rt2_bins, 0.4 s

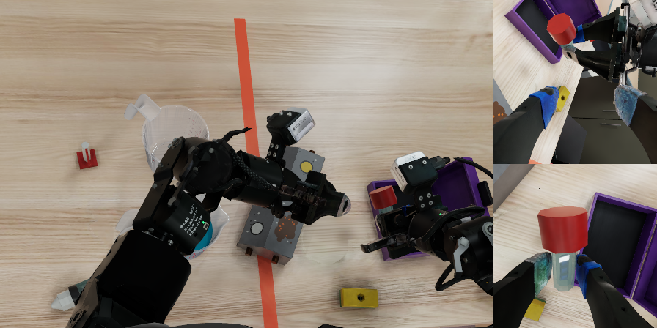R 238 -167 84, 44 9 -89, 28 -96 5, 19. L 242 -63 149, -11 -91 -40, -50 -29 81, 50. Camera 1 202 865, 37 -20 -91, -8 -98 18

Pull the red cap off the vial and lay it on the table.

0 117 147 140 132 109 141 255 129 127 129 126 128 129 117
